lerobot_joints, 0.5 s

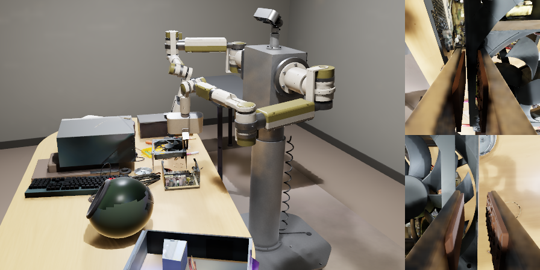R joints 0 72 -97 73 94 93, 440 -140 210, 27 -12 -96, -26 -97 4, 16. L joints 3 80 -91 -95 73 -155, 410 -15 190, -9 -29 -95, 97 -26 -1, 8. Camera 944 1677 888, -32 -88 -34, -94 34 0
{"right_j1.pos": 0.0, "right_j2.pos": 72.5, "right_j3.pos": -96.6, "right_j4.pos": 73.1, "right_j5.pos": 93.5, "right_j6.pos": 93.1, "right_grip.pos": 19, "left_j1.pos": 3.5, "left_j2.pos": 80.0, "left_j3.pos": -90.6, "left_j4.pos": -94.7, "left_j5.pos": 73.3, "left_j6.pos": -154.7, "left_grip.pos": 9}

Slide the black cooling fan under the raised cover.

{"right_j1.pos": -1.7, "right_j2.pos": 47.8, "right_j3.pos": -105.6, "right_j4.pos": 90.4, "right_j5.pos": 65.3, "right_j6.pos": 78.2, "right_grip.pos": 73, "left_j1.pos": 3.5, "left_j2.pos": 80.0, "left_j3.pos": -90.6, "left_j4.pos": -94.7, "left_j5.pos": 73.3, "left_j6.pos": -154.6, "left_grip.pos": 0}
